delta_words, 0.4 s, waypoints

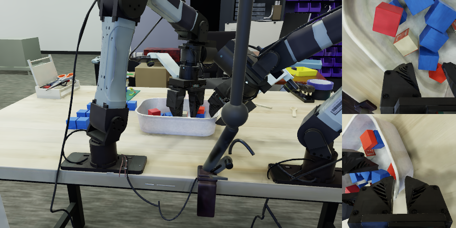R 132 291 731, -25 72 65, 61 64 -47, 17. L 42 299 774, -9 99 -9, 70 13 70, 48. Camera 349, 0 36 93, 100 0 0

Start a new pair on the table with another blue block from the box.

R right 0 tipaway 0 close 2 L right 1 down 17 tipaway 1 close 1
